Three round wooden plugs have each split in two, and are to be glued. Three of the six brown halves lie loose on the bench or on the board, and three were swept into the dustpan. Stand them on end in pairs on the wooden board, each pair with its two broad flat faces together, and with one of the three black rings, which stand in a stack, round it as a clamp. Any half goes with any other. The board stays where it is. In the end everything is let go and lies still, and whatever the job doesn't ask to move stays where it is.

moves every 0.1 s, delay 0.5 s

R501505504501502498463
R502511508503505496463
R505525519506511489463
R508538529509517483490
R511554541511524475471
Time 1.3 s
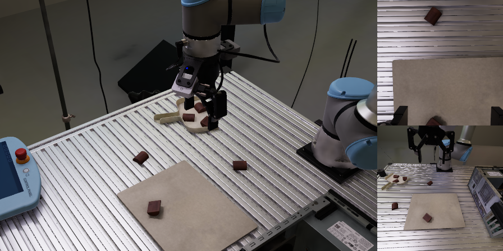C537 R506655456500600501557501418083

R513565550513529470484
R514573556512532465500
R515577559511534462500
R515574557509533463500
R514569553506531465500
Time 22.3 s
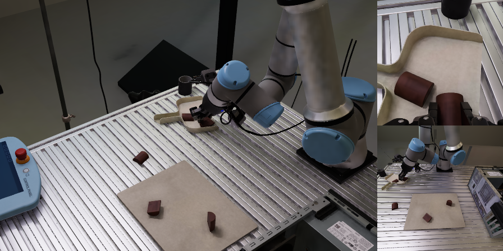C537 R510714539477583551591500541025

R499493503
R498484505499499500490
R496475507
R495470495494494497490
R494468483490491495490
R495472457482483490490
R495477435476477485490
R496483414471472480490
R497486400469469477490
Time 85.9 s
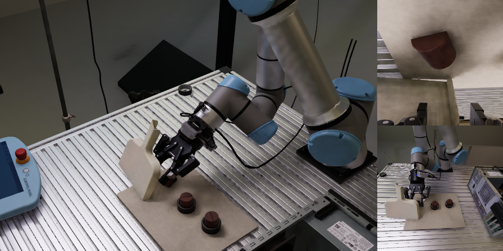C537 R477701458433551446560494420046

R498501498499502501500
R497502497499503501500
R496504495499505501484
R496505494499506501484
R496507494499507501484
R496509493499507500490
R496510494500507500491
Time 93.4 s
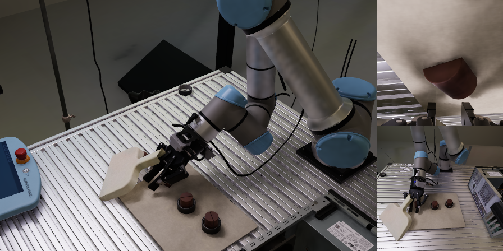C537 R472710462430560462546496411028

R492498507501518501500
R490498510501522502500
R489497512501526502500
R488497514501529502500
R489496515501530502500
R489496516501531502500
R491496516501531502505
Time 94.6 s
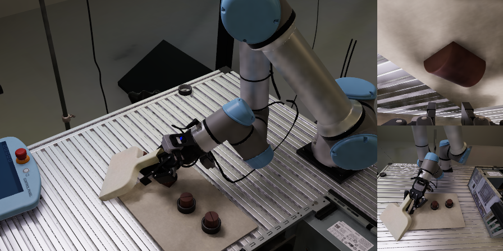C537 R467709468419559498502499400028

R498499505500510501500
R499498503500506501500
R499499501500503501500
hold
hold
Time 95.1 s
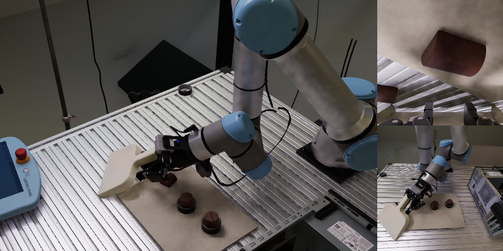C537 R466708472420558517480500402034

hold
hold
hold
hold
hold
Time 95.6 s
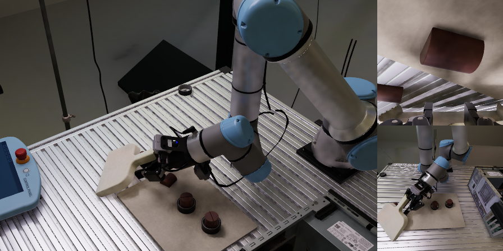C537 R466707472421557521475500403034

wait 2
R501499500500499500500
R502499499500498500500
R504498498500495500500
R506497497499492500500
R507496497499490500500
R508494496499488501500
R507492497499488501500
R506490497499489502500
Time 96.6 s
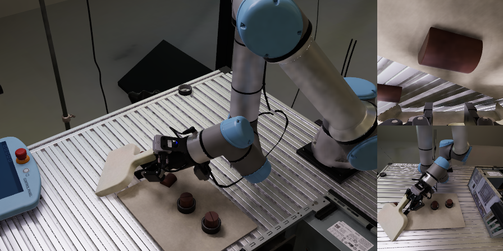C537 R466708472420557519477500403034

R501487498500491503500
R498486500500494504500
R494484501500496505500
R491484502500498505500
R489483503500499505495
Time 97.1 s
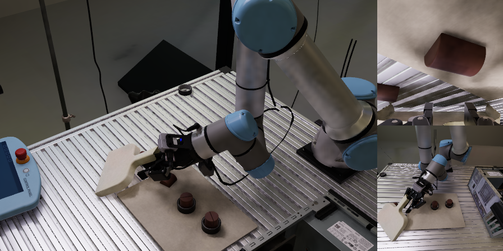C537 R468707471418557510487499401034

R487482503500500506495
R486482504501500506493
R486483504501500506490
R486484503501500506495
R487486503501500505500
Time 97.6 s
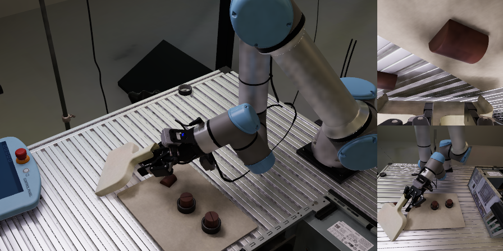C537 R467703471416554506492498400034

R489488502500500504500
R492491502500500503500
R494493502
R496495501
R498496501
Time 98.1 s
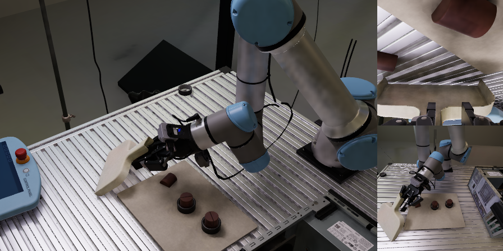C537 R463698472413549506492498400026

R499497501
R499497501
R499498501
hold
hold
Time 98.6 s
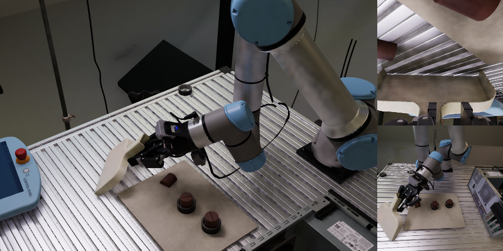C537 R461697472412547506493498400026

hold
hold
hold
R500500502500500500488
R500500505500500500488
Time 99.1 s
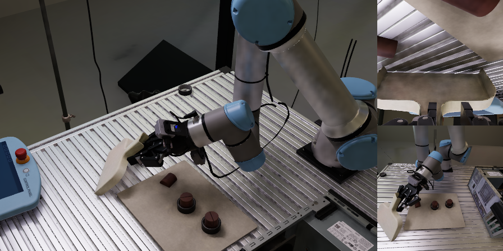C537 R461696472412546506492498400026

R500500506500500500478
R500500507500500500478
R500500505500500500480
R500500504500500500486
R500500502500500500490
R500500501500500500495
hold
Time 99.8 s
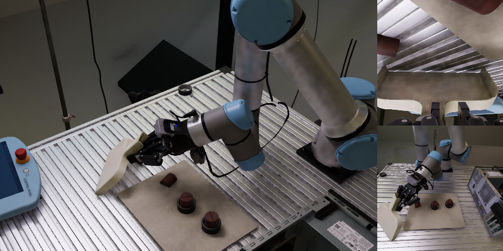C537 R460696474412546506492498400012

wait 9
R500498500500500499496
R500495501500500498496
R501489502500500494496
R502484504499500491496
R505475510499499484496
R507469516498498478496
R511464525498496470496
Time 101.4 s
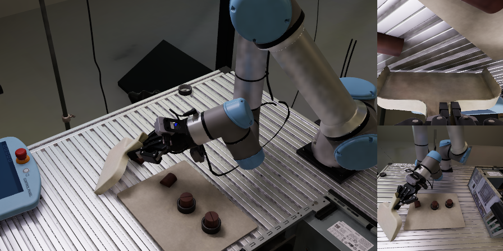C537 R460695474412547506492498400004

R513469523498496473496
R516466529499495469496
R515472523499496474496
R519474532499495468496
R517479528499496473496
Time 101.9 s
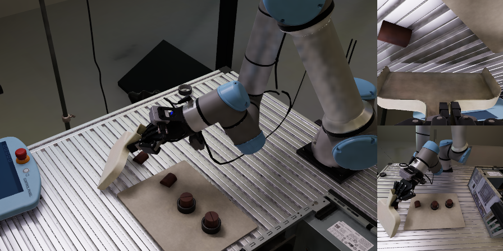C537 R461688478421562504494499400004

R522478539499494464496
R528482551500493456496
R533486562501491448496
R539496572502490442496
R542506578502489439496
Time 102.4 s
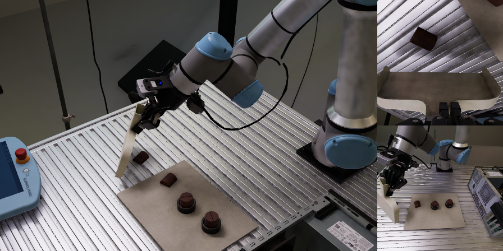C537 R465680487443582501498499400004

R544518581503489438496
R544526581504490439496
R541533575505490442496
R538537569505491446496
R533538560505491451496
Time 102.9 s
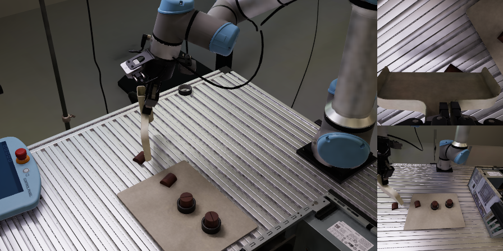C537 R472678502484599500505501400004

R529538552506492456496
R524534541505493464496
R520530532505495470496
R515524522504496478496
R510518515503497483496
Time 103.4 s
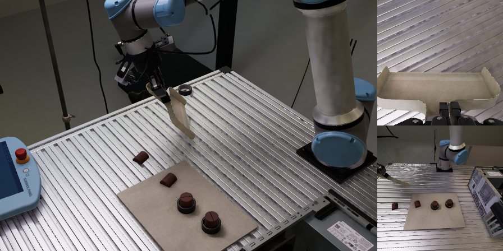C537 R484687525543590507515500401004

R506512509502498489496
R504508505501499493496
R502505502500499496496
R501503501
hold
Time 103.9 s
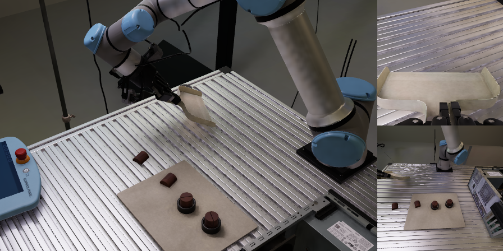C537 R491696536569571514521500402004

hold
hold
hold
hold
hold
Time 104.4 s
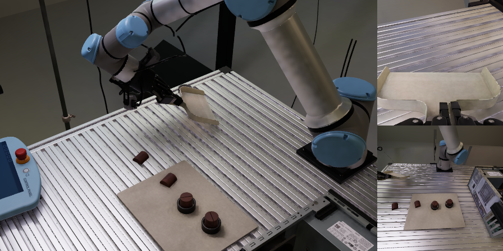C537 R492698537573567516522499402004

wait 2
R500501500
R500503500
R500508500
R500512500
R499517500
R498520499
R497522499
R496522498
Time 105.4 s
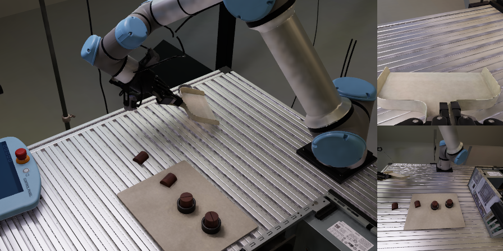C537 R491699537573567516522499402003

R495522498
R494522498
R494521498
R493520498
R494517499
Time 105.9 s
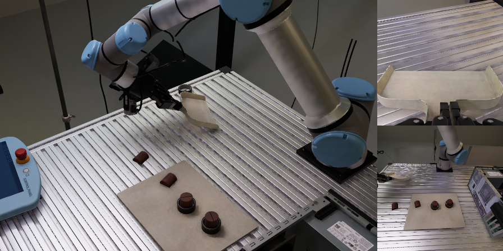C537 R491704537573567516522499402002

R495515499
R497511499
R498508500
R499505500501500501517
R499503500501500501517
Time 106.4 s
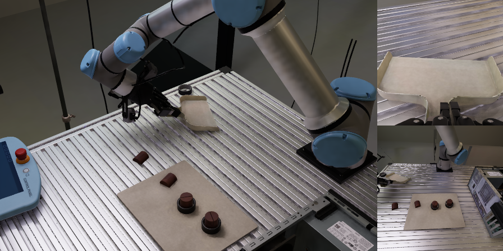C537 R489709537573566516522499402002

R499502500501500501517
R500501500500500500517
R500501500500500500511
hold
hold
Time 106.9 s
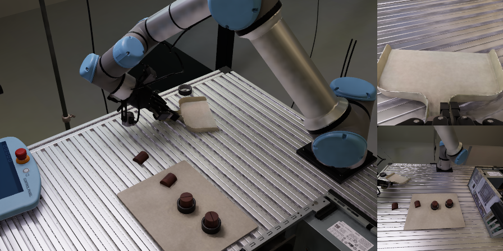C537 R489712537573567516522499402005

R500497500
R500493500
R500483500
R500473499
R498465491500498501527
R497462482500495501527
R493467461500490502527
R490472443499485503527
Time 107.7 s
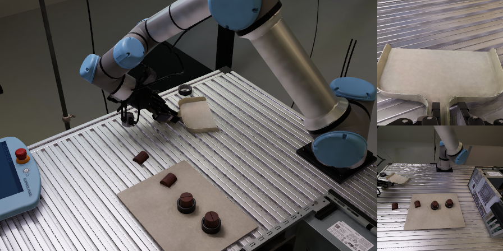C537 R489711536573567516522499402019

R488481423499480504519
R486487409498476504506
R484492400498474505500
R483495395498472505500
R483496392497472505500
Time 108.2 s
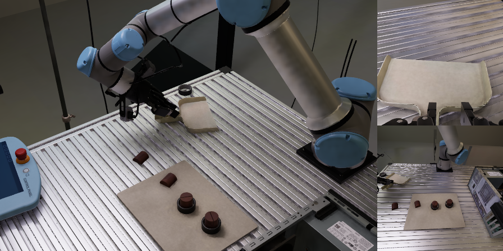C537 R487702529571568521529499404043

R483497390497471505500
R483497389497471505500
R482497389497471505500
R483496396496473505500
R484498403497475504500
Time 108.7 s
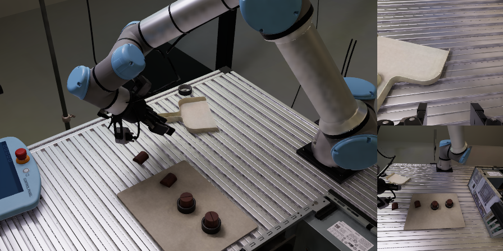C537 R483700499560571537553499416046

R487499422497480503500
R490499439498484502500
R493499460498489501500
R496499476499493501500
R498499487499496500500
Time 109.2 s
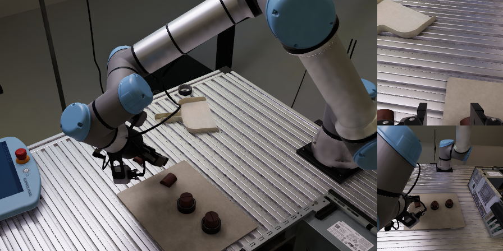C537 R478700470545575549574500432046

R498499493
R499499497
R499499498
hold
hold
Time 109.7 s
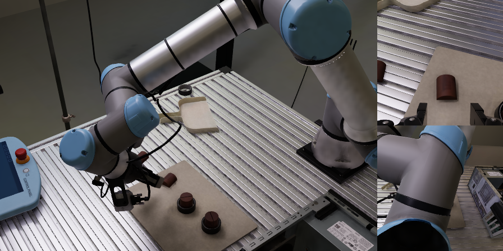C537 R476699456537576553582500443046

hold
hold
hold
R502502503
R504504506
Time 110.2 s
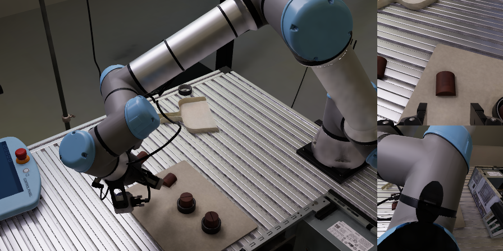C537 R476699455537576553583499444046

R509508513
R513512520
R518515528
R522518534
R522521534
R521523532
R516522525
R512521518
R507518511
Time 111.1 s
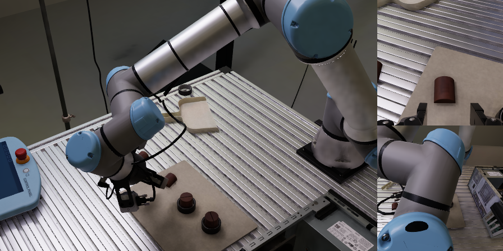C537 R480704461537576553583499444046

R504514507
R502510504
R501508503
R500505502501499501460
R500503501501499501460
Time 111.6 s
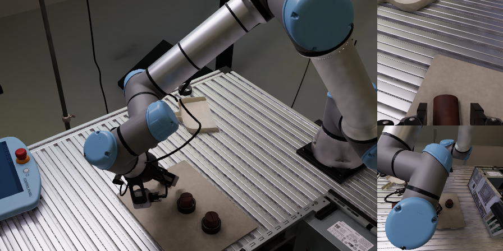C537 R485710468537576553583499444046

R500502501501499501460
hold
R500501500500500500462
R500501500500500500474
R500500500500500500474
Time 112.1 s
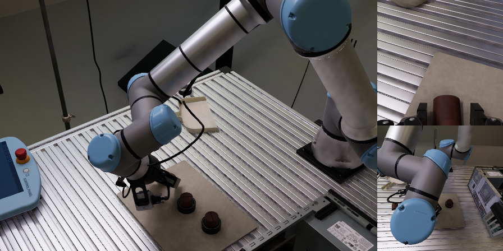C537 R485712468536576553583500444046

R500500500500500500474
R500497500
R500493500
R500486500497501502490
R500479500495502504490
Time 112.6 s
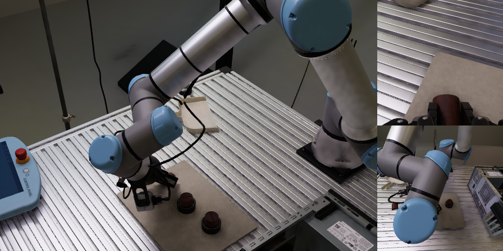C537 R485712468536576554583500445026

R500476499486504510490
R501476499478506516490
R500482497468509524490
R500486496460511531490
R500490495455512537490
R499491495453512541490
R498491495453513545490
R498491495454513547490
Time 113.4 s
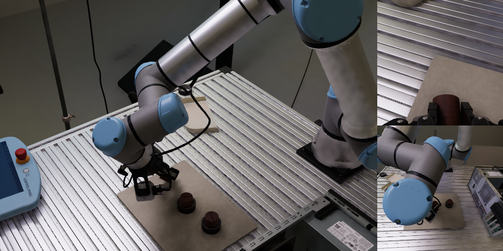C537 R486707468531585542581500441026

R498490496455513549490
R499488496457513550490
R500490497462512546490
R501491497466511543490
R502498498475508533490
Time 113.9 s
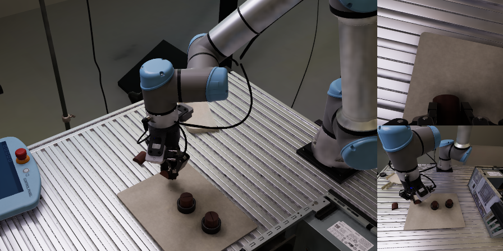C537 R486706467496600494572499431026

R503503498482506524490
R503507499489503515490
R502511499494502509490
R501511500497501505490
R500510500498501502490
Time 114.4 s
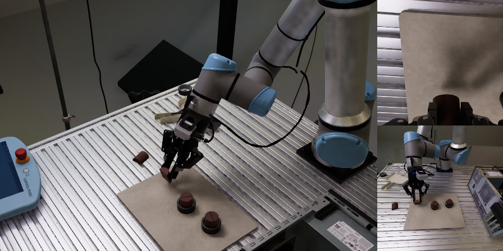C537 R485705466447574458562500421026

R500507500
R500505500
R500503500500500500520
R500502501500500501520
R499501501500500501520
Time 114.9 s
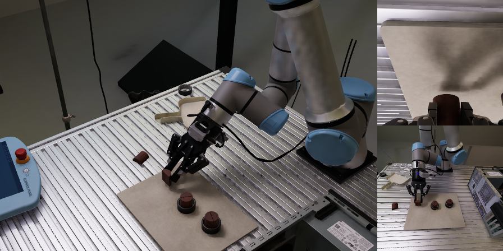C537 R486708465439565455560500420026

R499500501500500501520
R499499501500500500520
R499499501500500500506
hold
hold
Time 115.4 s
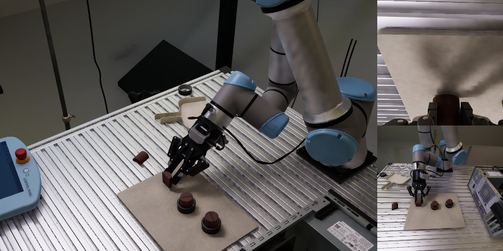C537 R486709465439565454560500420033

hold
hold
hold
hold
hold
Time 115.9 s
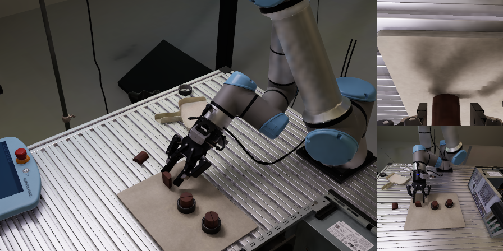C537 R486709465439565454560500420046

R501497500
R502493501
R504484503
R507476505
R504471507503499495500
R501468509507498491500
R490475512515495481500
R480482513522492472500
